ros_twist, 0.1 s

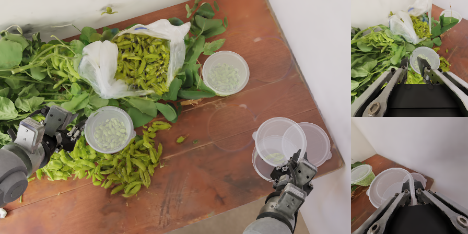R 366 -292 121, 72 -42 -56, -51 -86 0, 13. L 453 222 142, 60 -35 -72, -50 -87 0, 25. Camera 103 6 1284, 29 -1 -96, -2 -100 0

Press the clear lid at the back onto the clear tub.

right_twist: {linear: {x: -0.045, y: -0.001, z: 0.003}, angular: {x: 0.00, y: 0.00, z: 0.00}}
right_gripper: {position: 0.003}
left_twist: {linear: {x: -0.003, y: 0.002, z: -0.005}, angular: {x: 0.00, y: 0.00, z: 0.00}}
left_gripper: {position: 0.025}
